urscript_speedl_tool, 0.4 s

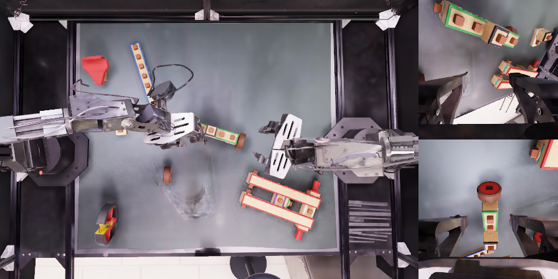R 139 706 22, -36 93 11, -31 -1 -95, 53. L -36 692 24, 54 81 -22, 84 -51 16, 54. Camera 846, 1 100 4, 100 -1 0

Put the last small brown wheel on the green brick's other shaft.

speedl(in_tool([-0.006, 0.000, -0.013, 0.00, 0.00, 0.00]), a=5) # right
rq_move(0) # right
speedl(in_tool([-0.025, -0.002, -0.016, 0.02, -0.01, 0.63]), a=5) # left
rq_move(0) # left
